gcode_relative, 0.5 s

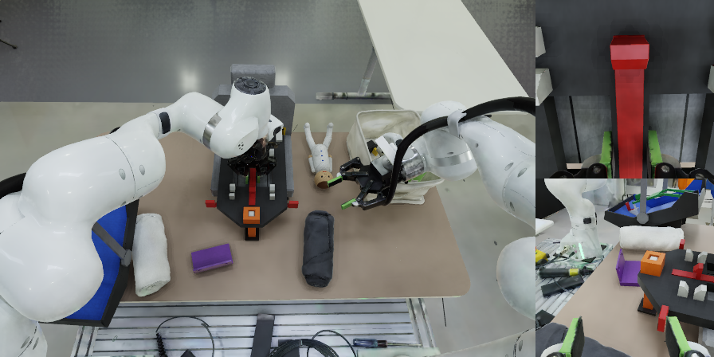R 412 -205 196, -33 92 -23, 94 34 0, 67. L 524 14 105, -1 0 -100, -2 -100 0, 27. Camera 0 2 897, 55 -3 -83, -2 -100 3

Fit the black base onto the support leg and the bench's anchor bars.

T1 G91 G1 X0.0 Y0.0 Z0.0 A0.0 B0.0 C0.0 S67.0
T2 G91 G1 X-11.2 Y-0.1 Z-0.5 A0.0 B0.1 C0.0 S0.1
